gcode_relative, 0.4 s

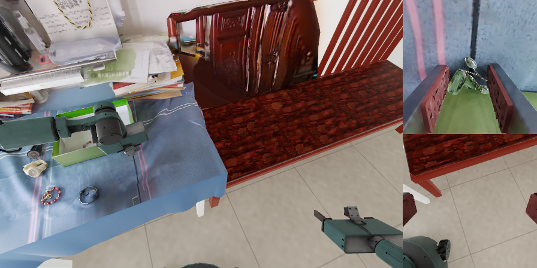R 352 -408 30, 63 3 -77, 2 -100 -2, 86. L 594 266 15, 16 7 -98, -42 91 0, 28. Base. Camera 210 0 653, 58 0 -81, 0 -100 0

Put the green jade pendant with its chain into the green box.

T2 G91 G1 X0.3 Y-2.0 Z2.4 A0.1 B-0.3 C-0.2 S0.0
